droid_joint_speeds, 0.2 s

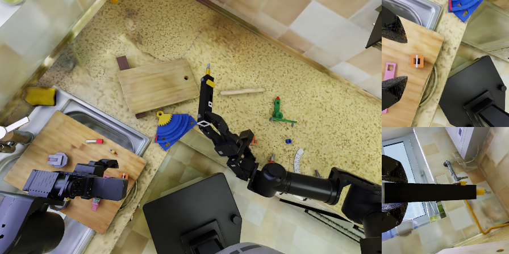R joints -10 -49 57 -112 -150 -13 47, 464 -99 200, 86 40 33, 10 50 -86, 32. L joints -71 70 -82 -114 4 14 -75, 383 239 110, -11 -24 -96, -88 48 -2, 58. Camera 363 79 799, 13 -20 -97, -36 -92 14

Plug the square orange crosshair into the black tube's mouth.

[0.05, 0.05, -0.02, -0.05, -0.06, -0.10, 0.02, 1.00, 0.01, 0.00, -0.01, 0.03, 0.00, -0.03, -0.01, 0.36]
